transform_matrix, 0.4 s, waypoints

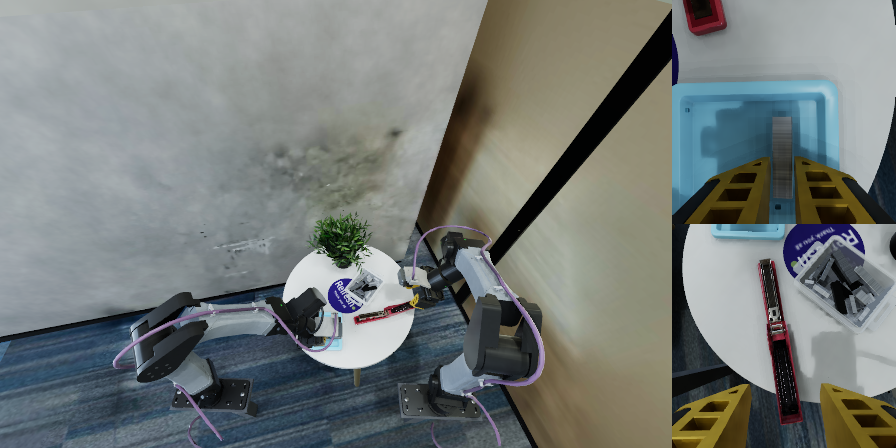R 253 -253 120, -4 54 -84, 100 7 -1, 42. L 158 12 20, 3 -45 -89, -100 -1 -3, 11. Camera -110 -50 884, 64 3 -77, 3 -100 -2
right matrix: -0.053 0.998 -0.043 0.253 0.840 0.068 0.539 -0.253 0.540 -0.007 -0.841 0.120; gripper: 0.042
left matrix: -0.007 -0.999 0.031 0.158 -0.891 -0.008 -0.453 0.012 0.453 -0.031 -0.891 0.020; gripper: 0.011

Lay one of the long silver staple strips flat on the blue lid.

right matrix: -0.071 0.997 -0.041 0.255 0.838 0.082 0.539 -0.248 0.541 0.004 -0.841 0.118; gripper: 0.018
left matrix: -0.007 -1.000 0.030 0.158 -0.892 -0.008 -0.452 0.012 0.452 -0.030 -0.892 0.019; gripper: 0.024
